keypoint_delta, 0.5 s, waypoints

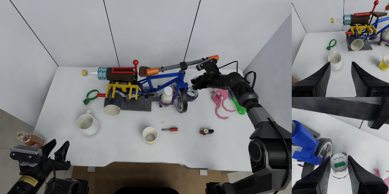R 227 636 448, -36 73 58, 87 4 50, 31. L -295 558 134, 13 49 86, 99 -1 -14, 40. Camera 850, -1 87 49, 100 1 0

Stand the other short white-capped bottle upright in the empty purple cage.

R501500501488501492513502507 L500500500495500501504500499
